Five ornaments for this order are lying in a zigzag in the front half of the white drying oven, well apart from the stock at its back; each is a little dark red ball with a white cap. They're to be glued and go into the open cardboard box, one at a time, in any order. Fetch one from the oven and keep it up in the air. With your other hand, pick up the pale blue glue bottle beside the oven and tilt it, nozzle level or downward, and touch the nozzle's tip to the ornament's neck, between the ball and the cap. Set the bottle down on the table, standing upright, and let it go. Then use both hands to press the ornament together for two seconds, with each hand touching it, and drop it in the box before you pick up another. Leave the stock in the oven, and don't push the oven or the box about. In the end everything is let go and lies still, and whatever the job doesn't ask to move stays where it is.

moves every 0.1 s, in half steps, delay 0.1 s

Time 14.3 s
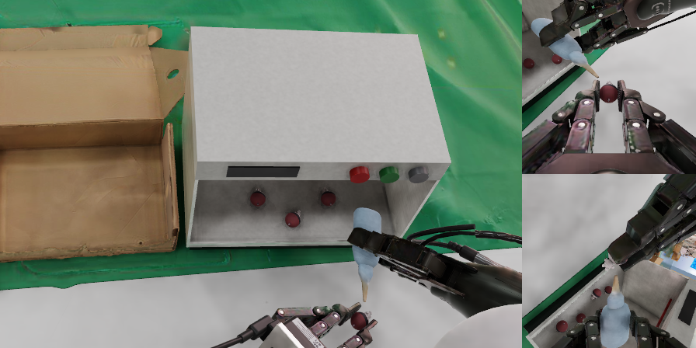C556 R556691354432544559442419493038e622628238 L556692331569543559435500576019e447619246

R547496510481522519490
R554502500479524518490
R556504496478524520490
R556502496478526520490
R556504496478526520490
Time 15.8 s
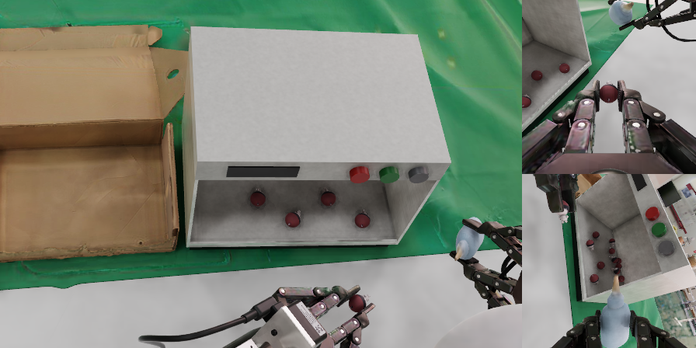C556 R590693359451544575517420558038e626624232 L556691337570542558439492579019e447619250

R523508540486524525490 L499500514504502504490
R519508540486524525490 L499500514504502504490
R519510545486526527490 L499500512504502502490e497498518
R515512547486524525490 L499502512504504502490e494496522
R512512551486524527490 L495504512504504504490
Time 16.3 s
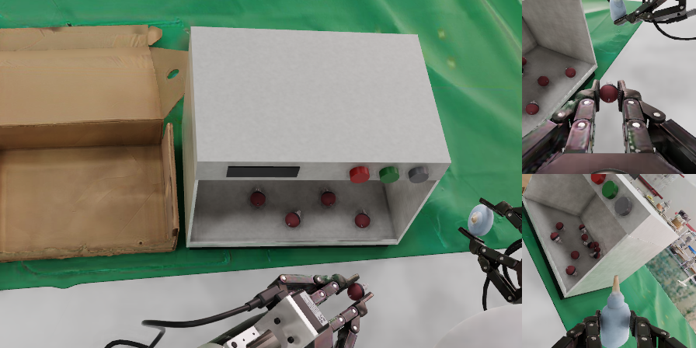C556 R596696369459544580549437560038e625627238 L556691340570542558441487580019e448620252

R508512553488524527490 L495504512504502504490
R510512553490526525490 L497502512504502504490
R508514551488526527490 L497500512
R506514549488524527490 L499500512504502502490
R508514549490522525490 L499502510504502504490
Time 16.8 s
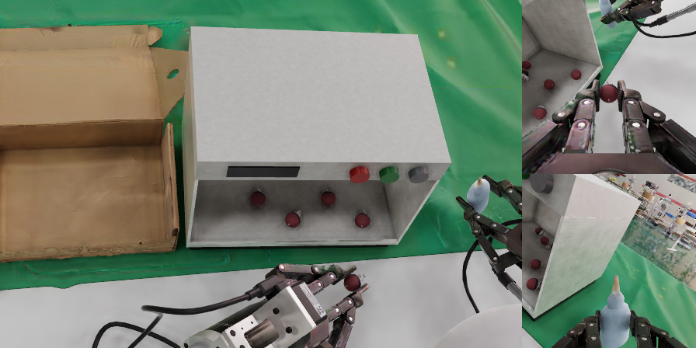C556 R599699380466544583574458553038e624630245 L555692343569542558443484580019e447620254

R507514545492522525490 L497502508
R505514540492522525490 L499500508502502502490e497498512
R503516536492520523490 L501498508e497496516
R503518534494520524490 L497500510504502502490
R502522524494518522490 L495502508
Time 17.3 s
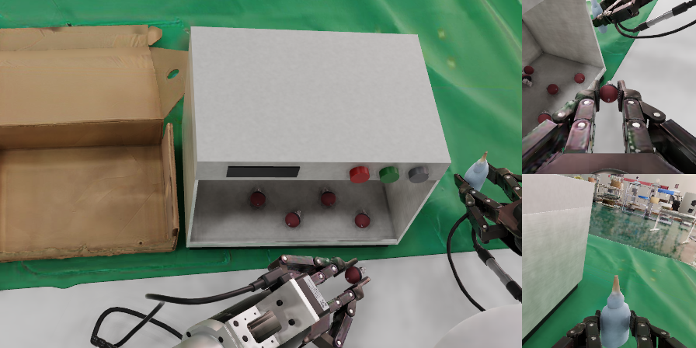C556 R602704390473545585591483537038e620632254 L556691346570542558445480581019e448620257

R503524516495518520490 L496504506502500504490
R501514510497510512490 L496502504
R500512506497506508490 L500500502e497498508
R501512508497508508490 L502500502500502500490e495494514
R500510506500506506490 L498500504
